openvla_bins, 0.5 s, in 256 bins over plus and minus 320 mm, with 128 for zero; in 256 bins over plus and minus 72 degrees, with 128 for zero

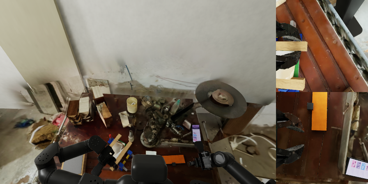R 414 544 1071, -3 52 86, 100 -4 6, 39. L -185 554 1057, 7 70 71, -83 -35 42, 31. Camera 1226, 1 -68 -74

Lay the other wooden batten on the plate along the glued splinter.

128 128 128 128 128 128 108 128 127 129 128 128 128 0
